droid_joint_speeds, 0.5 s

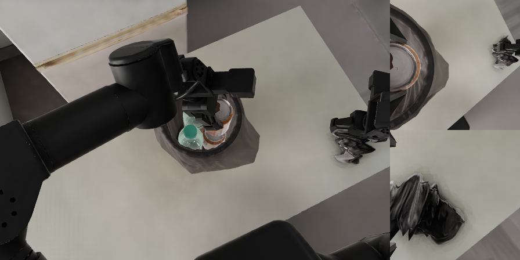R joints 90 -78 -62 -111 -144 35 -52, 235 -468 67, 0 0 -100, -59 -81 0, 106. L joints 61 166 67 -98 65 29 -50, 375 -103 287, -21 -37 -91, -87 50 -1, 58. Camera 157 42 1050, 25 -10 -96, -37 -93 0

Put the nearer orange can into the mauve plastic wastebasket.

[0.00, 0.00, 0.00, 0.00, 0.00, 0.00, 0.00, 0.00, 0.14, 0.00, -0.01, 0.00, -0.10, 0.00, 0.07, 0.50]
